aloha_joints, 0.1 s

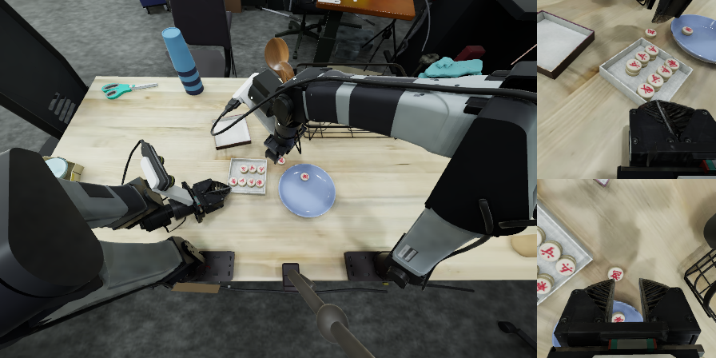R joints 43 114 88 -53 10 -10, 329 17 55, 25 0 -97, 76 -61 20, 35. L joints 36 86 16 -26 68 88, 206 180 31, 52 -77 -37, -79 -60 14, 0. Camera 21 65 525, 40 -1 -92, 0 -100 2
[0.633, 1.503, 0.276, -0.448, 1.193, 1.537, 0.00, 0.753, 1.982, 1.529, -0.933, 0.177, -0.172, 0.37]

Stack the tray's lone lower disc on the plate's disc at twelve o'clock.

[0.636, 1.490, 0.265, -0.442, 1.167, 1.536, 0.00, 0.638, 1.927, 1.428, -0.878, -0.125, -0.569, 0.37]
